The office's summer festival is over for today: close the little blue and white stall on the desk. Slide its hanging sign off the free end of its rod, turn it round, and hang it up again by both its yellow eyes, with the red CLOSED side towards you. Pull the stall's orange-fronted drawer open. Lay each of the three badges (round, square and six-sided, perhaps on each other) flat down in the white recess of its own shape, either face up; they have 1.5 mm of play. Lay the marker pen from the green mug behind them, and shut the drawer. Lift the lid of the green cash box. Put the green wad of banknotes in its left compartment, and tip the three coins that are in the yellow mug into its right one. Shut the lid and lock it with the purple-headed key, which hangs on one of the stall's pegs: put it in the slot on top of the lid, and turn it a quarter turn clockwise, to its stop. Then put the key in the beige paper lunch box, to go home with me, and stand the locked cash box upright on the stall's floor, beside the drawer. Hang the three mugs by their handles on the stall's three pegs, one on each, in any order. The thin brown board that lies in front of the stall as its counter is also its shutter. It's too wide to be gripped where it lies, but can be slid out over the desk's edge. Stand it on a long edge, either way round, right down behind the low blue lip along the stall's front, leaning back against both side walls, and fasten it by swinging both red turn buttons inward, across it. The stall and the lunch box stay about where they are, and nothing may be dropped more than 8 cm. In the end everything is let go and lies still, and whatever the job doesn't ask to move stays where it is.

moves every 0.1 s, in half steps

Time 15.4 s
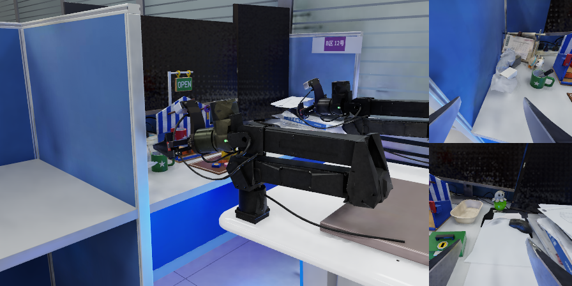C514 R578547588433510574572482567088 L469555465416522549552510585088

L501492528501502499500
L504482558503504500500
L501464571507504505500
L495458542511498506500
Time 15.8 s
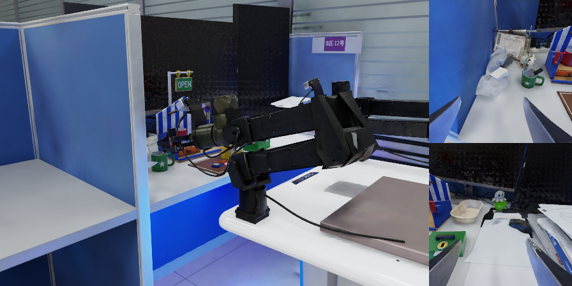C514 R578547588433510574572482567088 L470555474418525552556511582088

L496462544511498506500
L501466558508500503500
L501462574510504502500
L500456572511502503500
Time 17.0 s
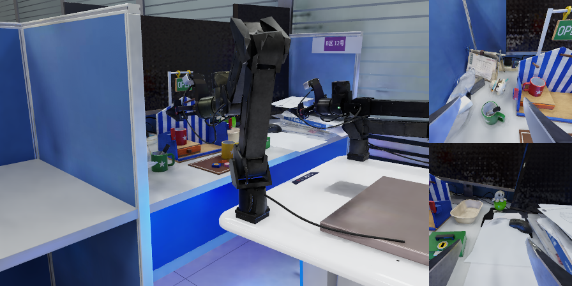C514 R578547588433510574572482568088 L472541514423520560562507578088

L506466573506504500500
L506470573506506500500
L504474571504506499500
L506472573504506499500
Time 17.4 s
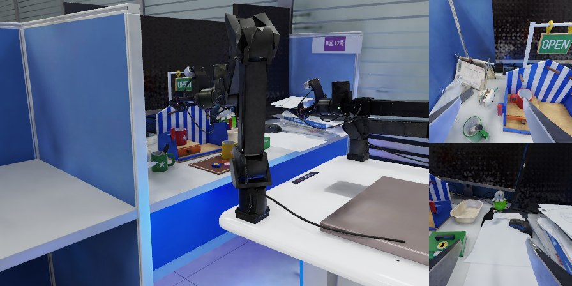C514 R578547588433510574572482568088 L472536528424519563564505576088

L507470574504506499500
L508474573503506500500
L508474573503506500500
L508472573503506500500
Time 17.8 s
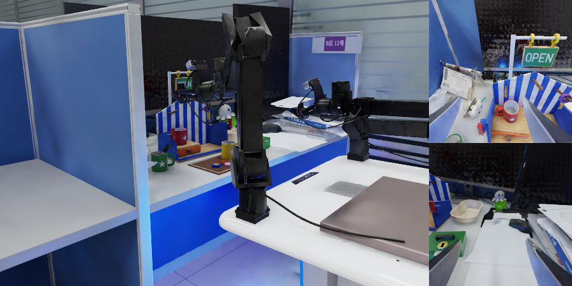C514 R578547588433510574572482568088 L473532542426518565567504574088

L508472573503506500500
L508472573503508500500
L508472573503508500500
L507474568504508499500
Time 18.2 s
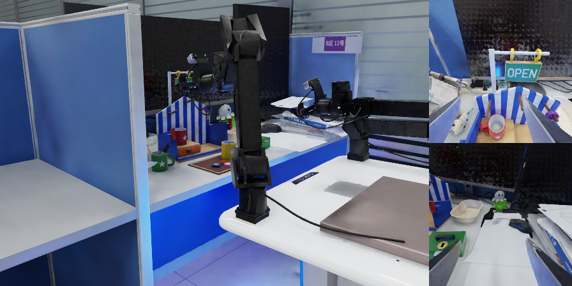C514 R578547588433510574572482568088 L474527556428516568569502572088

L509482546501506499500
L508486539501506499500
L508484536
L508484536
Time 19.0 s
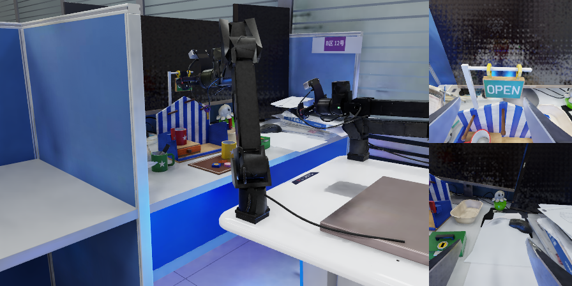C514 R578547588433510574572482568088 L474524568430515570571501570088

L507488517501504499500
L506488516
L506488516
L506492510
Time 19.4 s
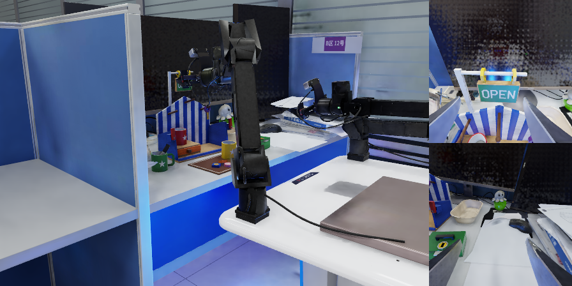C514 R578547588433510574572482568088 L474523571431516570571501570088

L505494506
L505492503
L504492502
L504492502
L504492502
L504492502
L503494500
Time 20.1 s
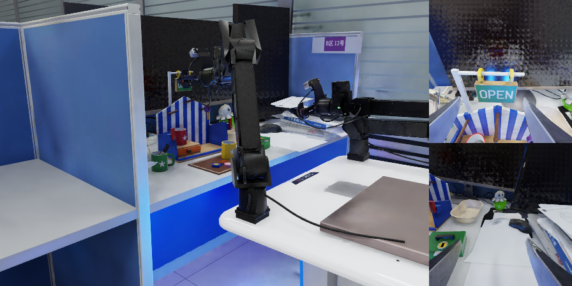C514 R578547588433510574572482568088 L475523571431516571572501569088

L501494499
L500496500
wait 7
L491498511501502501500
L485496519
L483502523
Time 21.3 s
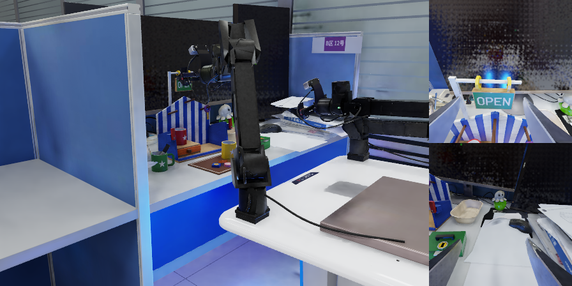C514 R578547588433510574572482568088 L474520573432514572573499569088

L486512515
L489514512499502501500
L491510514
L488508516
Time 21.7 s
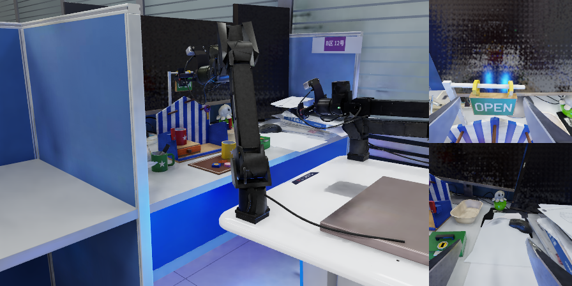C514 R578547588433510574572482568088 L472521576433513573573498568088

L488506516
L489508515
L489512512
L493512507
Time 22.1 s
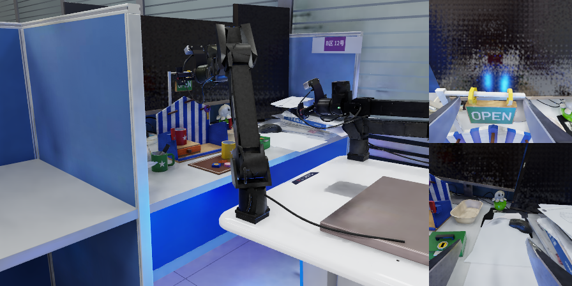C514 R578547588433510574572482568088 L470520578433513573573498568088

L496512504
L497512503
L497512503
L497512503
L497512503
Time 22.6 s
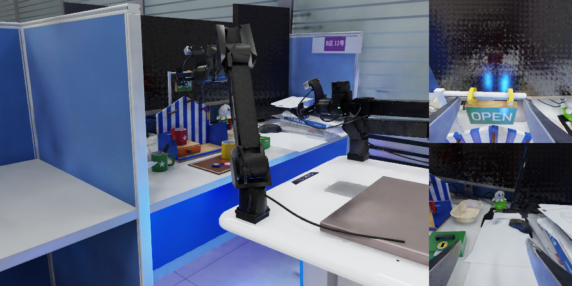C514 R578547588433510574572482568088 L470521578433513573573499568088

L499510501
L499504501
hold
L500502500500500500471
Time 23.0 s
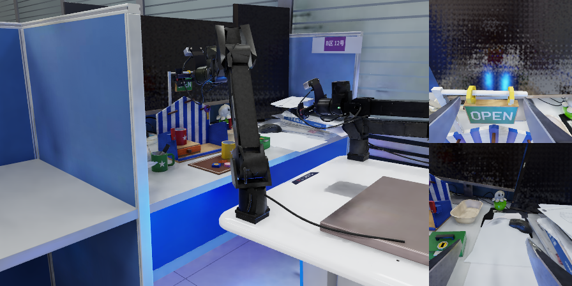C514 R578547588433510574572482568088 L470522578433514573573499568082

L500500500500500500471
L500500500500500500482
L500500500500500500489
L500500500500500500488
L500500500500500500488
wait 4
L505498503
L509494508
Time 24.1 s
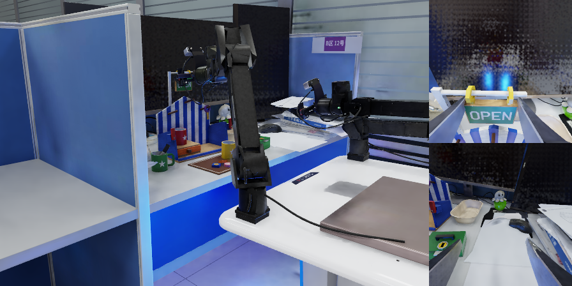C514 R578547588433510574572482568088 L470522579433514573574499568071

L518494514
L522496518
L524498518
L523500517
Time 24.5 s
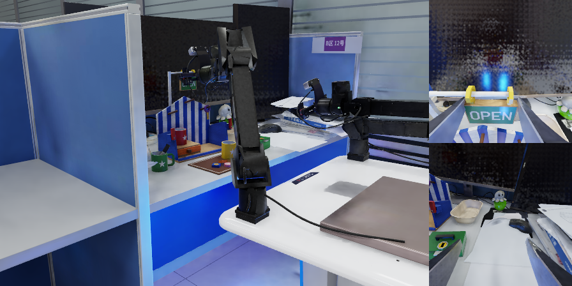C514 R578547588433510574572482568088 L474521582434514574574500567071

L522498518
L522498518
L522498518
L524496518
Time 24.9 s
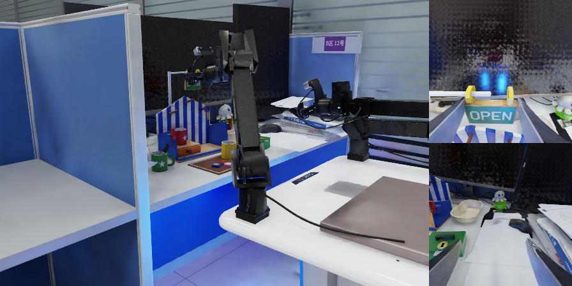C514 R578547588433510574572482568088 L479521586434514574574500567071

L524496518
L523498517
L522500518
L522498518
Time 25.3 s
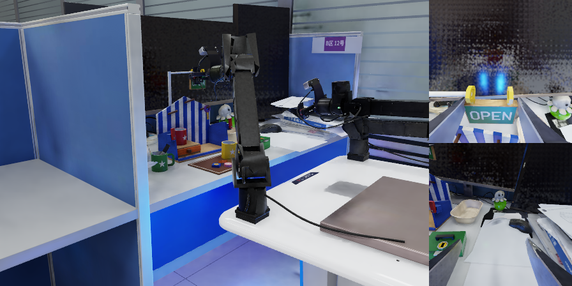C514 R578547588433510574572482568088 L482521590434514574574500567071

L528498513501504499490
L532498509501510499490
R474492489499484499500 L532498488503524500490
R448484477497468497500 L530494468504536502490
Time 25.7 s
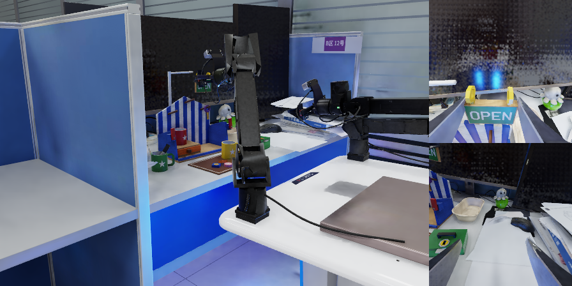C514 R576549587430514570568482571088 L489525590441516579581502559071

R430470469499458499500 L528480456507542502490
R428460467501458501500 L527472455508544503490
R427462466500458500500 L528480456507546502490
R428464465499456501500 L532486458504546502490
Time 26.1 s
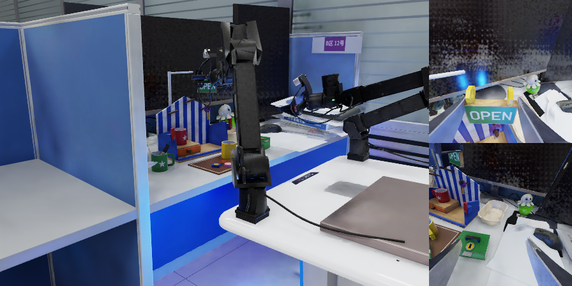C514 R563545581415519549546484587088 L492524581465515592593501536071

R430466466499456501500 L531486459504546502490
R430466466499456501500 L529486458505546503490
R430466466500456500500 L528488459505546503490
R430466463500456500500 L528488459504546502490
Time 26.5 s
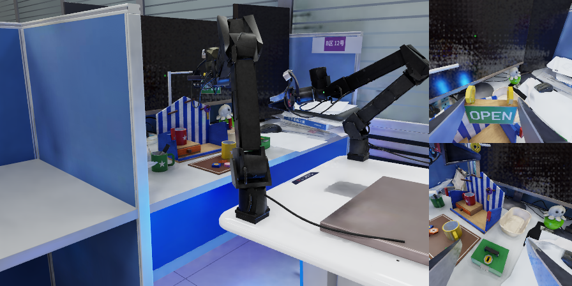C514 R551541576405522523521487597088 L496524574492515598600500509071

R433468463500456500500 L528488459503546503490
R433468463500456500500 L525490459503546503490
R434470462497456500500 L524496460503548503490
R434472462497456500500 L522500462501548501490
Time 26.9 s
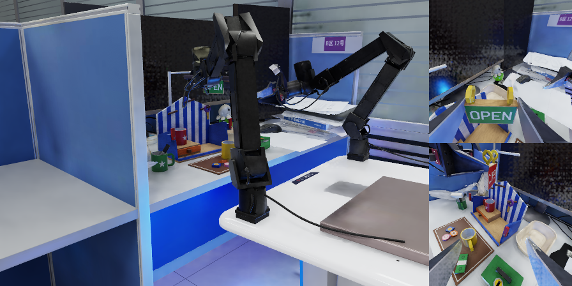C514 R538536571403524497494489599088 L499523567519514597598501481071

R436476461497456497500 L521498463500548503490
R436478461496456496500 L519498464500548503490
R439478461496456496500 L516496464501548501490
R440480462496456496500 L515502465500548503490
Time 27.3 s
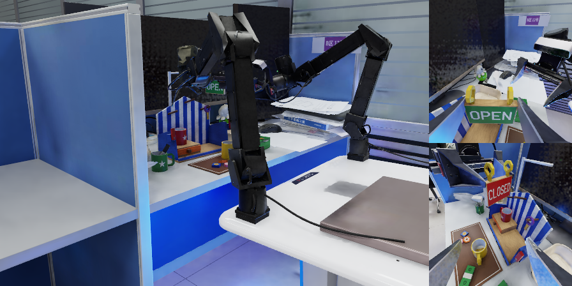C514 R525532566408525471468492594088 L501522561546514588589501454071

R465488472497472497500 L513504478499530501490
R472488474497474497500 L513502478499528501490
R467486475497474497500 L511500479500528500490
R463486474496472498500 L510502478500530500490
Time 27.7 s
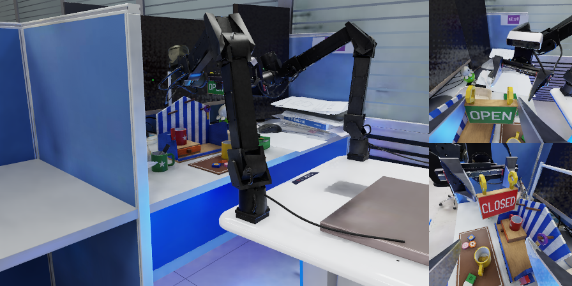C514 R518530562414526456453495588088 L502523557560515578579502439071

R483492481496482498500 L508504485500520500490
R487492482499484499500 L509502486500518500490
R484488485499484499500 L506500486500516500490
R483490483499484499500 L506500486500516500490
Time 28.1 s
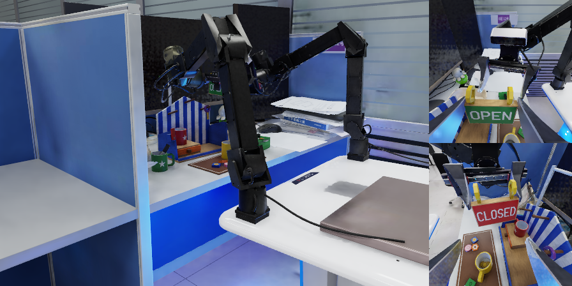C514 R514529560419527448445496583088 L503523556568515572573502431071

R490494485497486500500 L505502488499514499490
R491494487497488500500 L505502488499514499490
R491492487497488500500 L508502488499514499490
R490490485499488499500 L506500489499512499490
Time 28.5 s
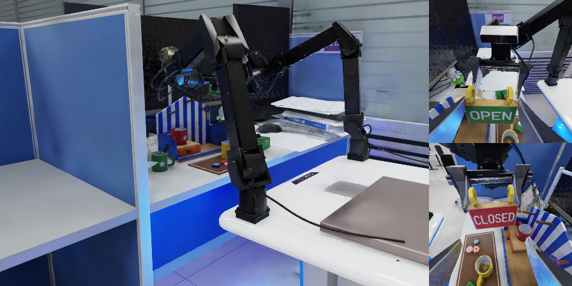C514 R511528559422527443440497580088 L503523554572516568568502427071

R491490487499488499500 L506500489500512497490
R496494490499492499500 L505500490500508497490
R502496493 L506500492500506497490
R503496495 L504498496
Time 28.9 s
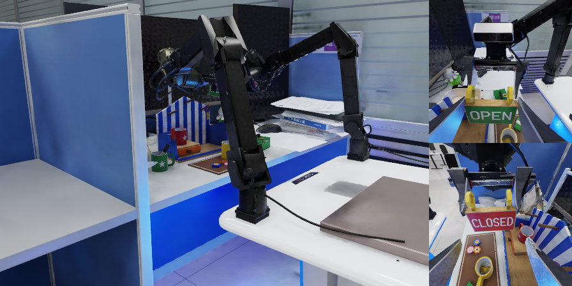C514 R510528558424528441438498578088 L503524554574516566566502425071

R503494495 L504496496
R503494495 L504496496
R503494495 L506496495
R502496496 L504498496
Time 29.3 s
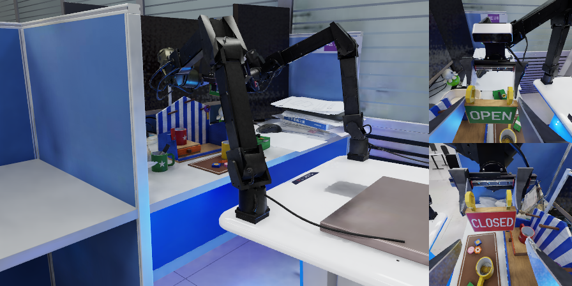C514 R510528558425527440437498578088 L503523553575515565565502424071

R502496496
hold
hold
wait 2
R492500491501498501500
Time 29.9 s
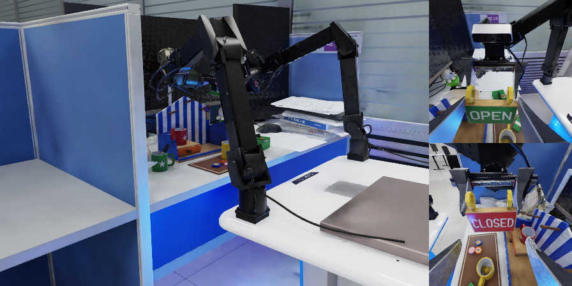C514 R510527557425527439436498577088 L503523553575515564565501424071

R487500482
R483502481503496500500
R485506492
R489508497
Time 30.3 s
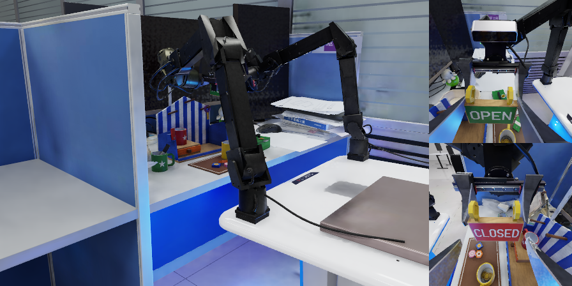C514 R508526554427527437434497575088 L503523553575515564565501424071

R489510494
R486508491503500497500
R485508492
R486508494
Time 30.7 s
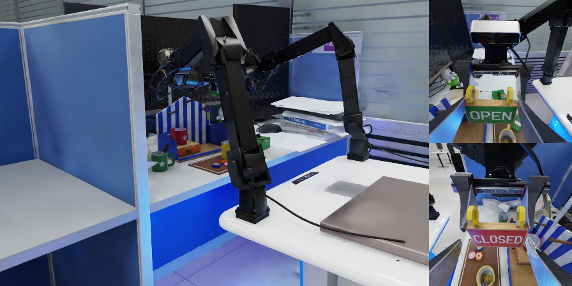C514 R506527552428528437433496574088 L503523553575515564565501424071

R489510497
R493506501
R496504504
R496504504
R494504505
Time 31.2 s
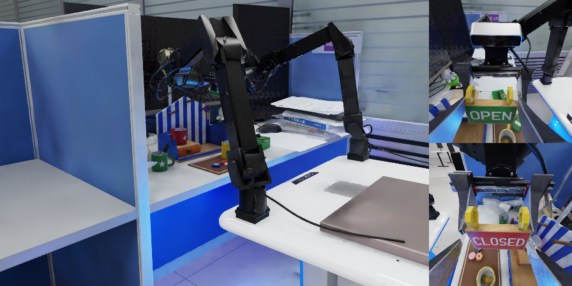C514 R506527551428528437433496574088 L503523553575515564565501424071

R496504504
R497504503
hold
hold
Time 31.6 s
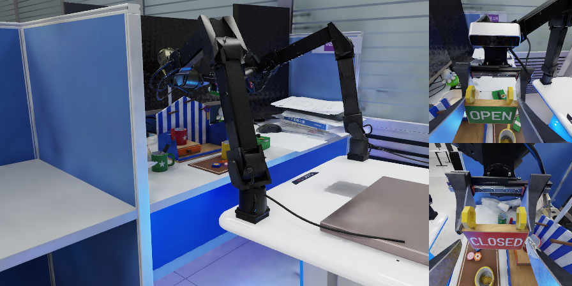C514 R505528552427528437434496575088 L503523553575515564565501424071

R499502501500500500471
R500502500500500500471
R501502499500498500482
R502500496499498499488
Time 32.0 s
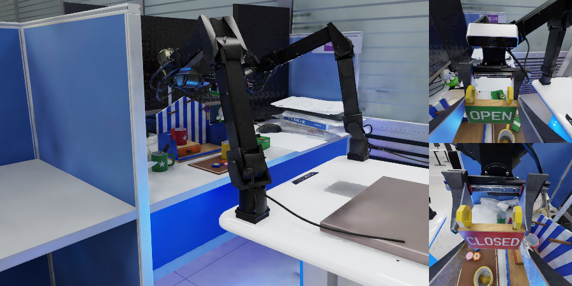C514 R505528552427529438434495575071 L504523553576514564564501424071

R502500496499498499488
R502500496499498499488
hold
hold
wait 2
